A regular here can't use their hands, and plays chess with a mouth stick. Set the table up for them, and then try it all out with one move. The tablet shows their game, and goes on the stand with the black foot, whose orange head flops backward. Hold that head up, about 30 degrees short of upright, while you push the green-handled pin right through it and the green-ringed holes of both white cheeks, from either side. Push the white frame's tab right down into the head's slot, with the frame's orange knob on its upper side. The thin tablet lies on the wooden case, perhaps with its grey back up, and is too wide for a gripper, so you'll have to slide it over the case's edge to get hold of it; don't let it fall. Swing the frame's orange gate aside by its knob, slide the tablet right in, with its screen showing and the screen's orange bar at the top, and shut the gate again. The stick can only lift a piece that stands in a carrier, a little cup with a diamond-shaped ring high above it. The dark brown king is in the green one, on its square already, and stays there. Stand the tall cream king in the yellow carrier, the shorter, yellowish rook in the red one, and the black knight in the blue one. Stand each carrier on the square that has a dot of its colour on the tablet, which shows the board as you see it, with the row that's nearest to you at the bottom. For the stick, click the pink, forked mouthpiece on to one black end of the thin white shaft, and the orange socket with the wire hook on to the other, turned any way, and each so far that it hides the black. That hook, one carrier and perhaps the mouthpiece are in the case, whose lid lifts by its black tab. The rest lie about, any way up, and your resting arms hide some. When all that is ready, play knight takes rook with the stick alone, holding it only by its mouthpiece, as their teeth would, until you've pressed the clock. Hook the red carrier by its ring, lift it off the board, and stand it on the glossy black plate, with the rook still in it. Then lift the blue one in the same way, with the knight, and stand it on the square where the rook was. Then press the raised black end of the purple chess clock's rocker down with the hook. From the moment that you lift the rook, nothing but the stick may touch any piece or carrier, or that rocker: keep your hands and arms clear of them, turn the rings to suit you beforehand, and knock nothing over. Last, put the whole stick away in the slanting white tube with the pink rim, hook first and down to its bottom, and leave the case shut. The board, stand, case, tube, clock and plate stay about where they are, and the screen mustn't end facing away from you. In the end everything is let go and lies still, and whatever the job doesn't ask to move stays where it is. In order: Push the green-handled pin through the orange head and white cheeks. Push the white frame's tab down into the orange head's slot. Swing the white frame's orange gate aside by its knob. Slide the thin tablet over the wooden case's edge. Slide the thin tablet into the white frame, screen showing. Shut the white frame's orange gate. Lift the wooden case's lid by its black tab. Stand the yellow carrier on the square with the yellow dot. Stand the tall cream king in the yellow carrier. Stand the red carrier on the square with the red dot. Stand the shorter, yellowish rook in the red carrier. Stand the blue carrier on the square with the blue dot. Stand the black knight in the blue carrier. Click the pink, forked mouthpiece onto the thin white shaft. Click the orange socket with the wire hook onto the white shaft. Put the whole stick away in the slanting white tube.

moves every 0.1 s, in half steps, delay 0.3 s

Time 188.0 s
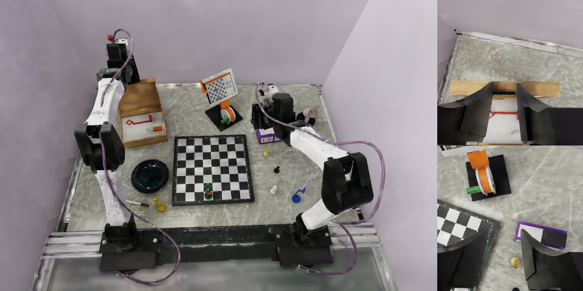C559 R540701407467553578593502537052 L411684445480555581597503523034

L500508496
L500508496
L500508496
L500508496
L500508496
L500508496
L500508496
L500508496
L500508496
L500508496
L500508496497500499519
L500508496497500499519
L500508496497500499519
hold
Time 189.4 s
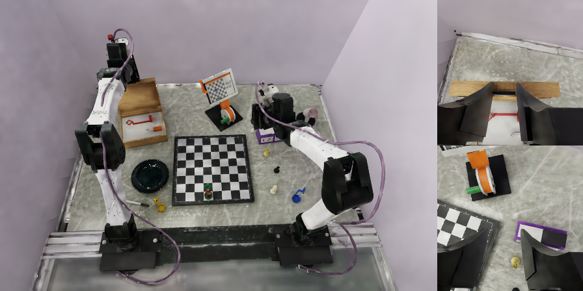C559 R540701407467553578593502537052 L410684445480555581597503523034

hold
L504496503
L504494503
L504492503
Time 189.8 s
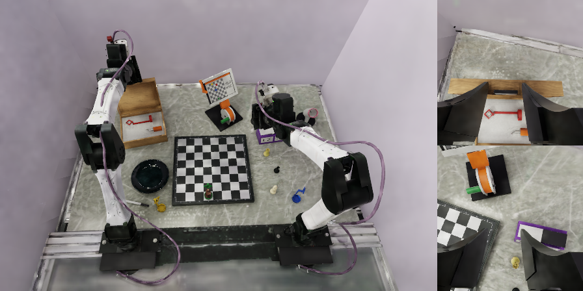C559 R540701407467553578593502537052 L410685444479557579597502524052

L504492503
L504490503
L505490504
L502490503
L502490503
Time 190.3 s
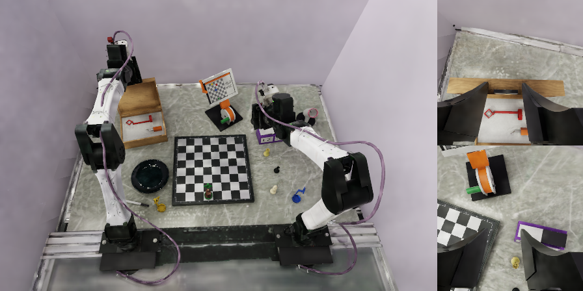C559 R540701407467553578593502537052 L410686444479558579597502524052

L502490503
L502490503
L502492503
L501492502
L501494502
